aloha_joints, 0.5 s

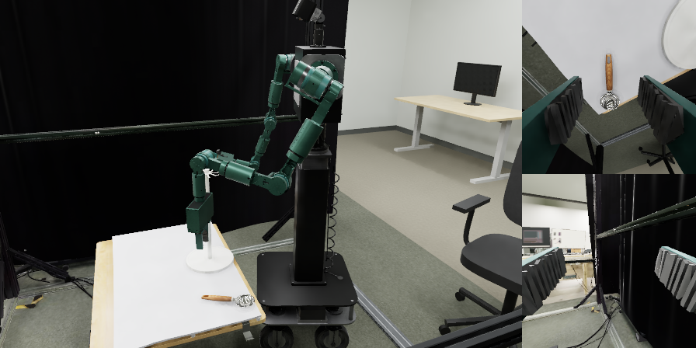R joints -85 76 107 -11 0 -85 13, 540 -477 284, 97 0 25, 0 -100 0, 80. L joints 63 82 -87 -77 -10 103 -5, 431 455 246, 0 0 -100, -21 -98 0, 49. Torso joints 38. Base. Camera 229 1690 957, -1 -94 -34, -100 1 0
[1.096, 1.425, -1.512, -1.335, -0.176, 1.800, -0.081, 0.61, -1.486, 1.324, 1.864, -0.185, 0.006, -1.483, 0.230, 1.00, 0.038, 0.000, 0.000, 0.000]

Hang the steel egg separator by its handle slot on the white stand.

[1.107, 1.425, -1.511, -1.341, -0.176, 1.793, -0.075, 0.60, -1.486, 1.330, 1.938, -0.184, -0.067, -1.488, 0.237, 1.00, 0.030, 0.000, 0.000, 0.000]
